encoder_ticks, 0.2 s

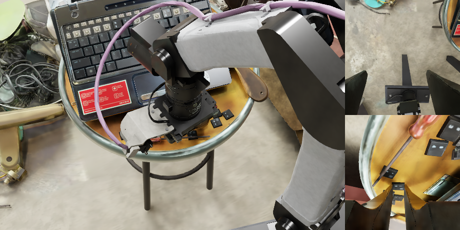R joints 29 98 52 -45 1 -83, 246 -134 13, 0 -1 -100, 93 38 -1, 15. L joints 12 86 110 -87 5 9, 277 280 317, 47 2 -88, 3 -100 0, 87. Camera -120 4 713, 48 -12 -87, -23 -97 0
2381,3160,2637,1538,2054,1103,15,2184,3025,3304,1062,2102,2151,87

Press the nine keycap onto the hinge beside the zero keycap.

2377,3094,2713,1458,2065,1132,9,2184,3025,3304,1062,2102,2151,87
